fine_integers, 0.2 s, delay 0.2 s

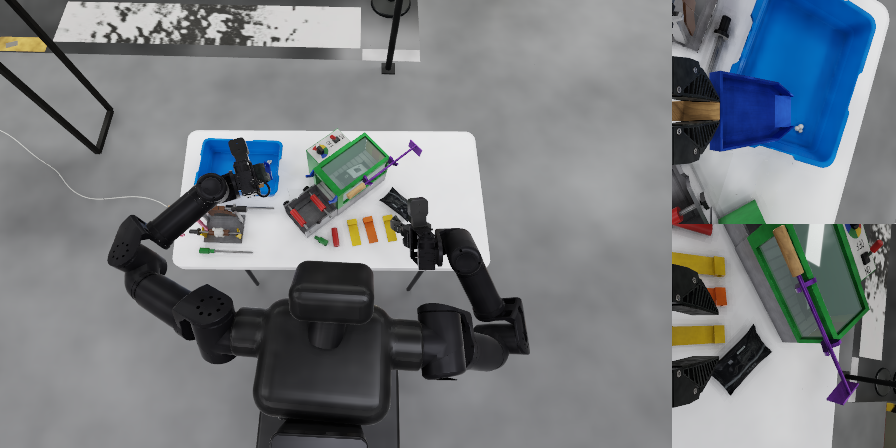R 397 -212 229, 63 13 -77, 20 -98 -1, 41. L 518 278 209, 37 11 -92, 35 -94 3, 18. Camera -40 -22 1294, 36 2 -93, 6 -100 0
39676,-21186,22887,-28711,-2837,-10418,4061,51834,27760,20948,-29928,-5500,-6059,1811

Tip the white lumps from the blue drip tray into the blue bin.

39662,-21158,22917,-28710,-2840,-10414,4006,43198,25666,18613,-30855,122,-9789,0
